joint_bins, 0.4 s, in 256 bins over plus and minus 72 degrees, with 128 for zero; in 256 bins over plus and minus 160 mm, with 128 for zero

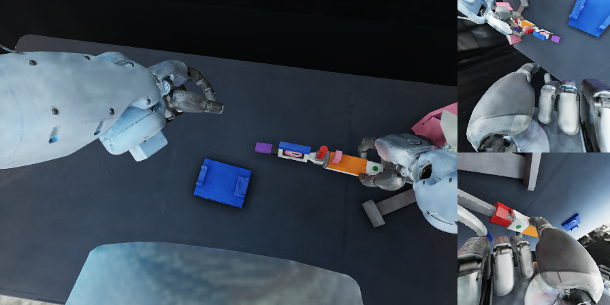R joints 130 -26 -94 100 -38 -33 4, 430 -285 57, -6 19 -98, -97 22 10, 28, tips -53 -75 197, -50 -111 198, -27 -76 98, -7 -80 92, 11 -87 83. L joints 143 -10 -68 103 25 -13 -7, 483 22 218, -7 -67 -74, 73 47 -50, 22, tips -46 81 195, -45 111 195, -22 76 100, -3 78 94, 16 85 83. Camera 201 -15 773, 33 2 -94, 5 -100 0

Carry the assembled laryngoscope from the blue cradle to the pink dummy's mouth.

129 126 117 126 109 121 148 41 128 128 128 128 128 128 128 128 128 128 128 128 128 128 128 128 128 128 128 128 128 128 64 128 128 128 128 128 128 128 128 128 128 128 128 128 128 128
